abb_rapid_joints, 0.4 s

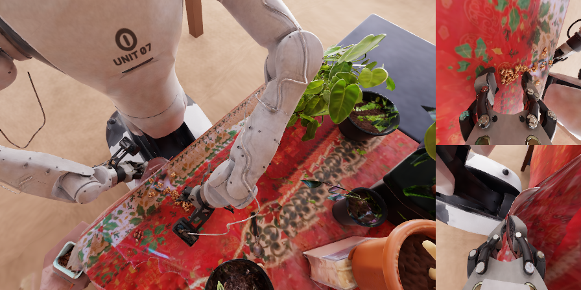R joints -101 -35 50 -106 -115 -43 -11, 92 -125 -76, -17 68 -72, 94 34 10, 6. L joints 18 -74 8 -74 1 -17 -48, 332 -58 23, -24 -50 -83, -86 -29 42, 51. Camera 482 -38 734, -35 22 -91, 54 84 0
T_ROB_R: MoveAbsJ [-101.2,-34.6,49.8,-106.2,-115.4,-43.1,-11.1], vmax, fine, tool0;
T_ROB_R: g_MoveTo 5.6;
T_ROB_L: MoveAbsJ [18.1,-74.1,8.3,-73.7,1.0,-17.0,-48.3], vmax, fine, tool0;
T_ROB_L: g_MoveTo 51.4;

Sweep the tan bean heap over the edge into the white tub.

T_ROB_R: g_MoveTo 0.0;
T_ROB_L: MoveAbsJ [20.1,-74.4,9.7,-83.2,2.9,-9.3,-47.2], vmax, fine, tool0;
T_ROB_L: g_MoveTo 52.1;
